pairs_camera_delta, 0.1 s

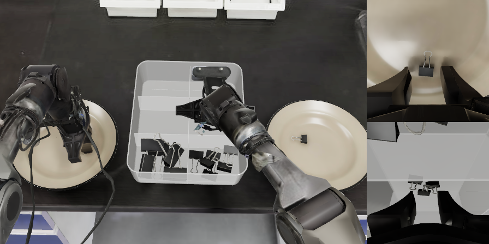R 68 -20 988, -1 2 100, -100 -3 -1, 28. L -208 39 928, 12 46 88, -13 -87 48, 33. Camera 853, 1 -53 -84

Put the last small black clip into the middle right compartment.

R: position x=+2 y=+1 z=+0 rotation rx=-0.2 ry=+0.0 rz=+0.1 grip=-1 | L: position x=+0 y=+2 z=+2 rotation rx=-0.4 ry=+0.0 rz=+0.1 grip=-8
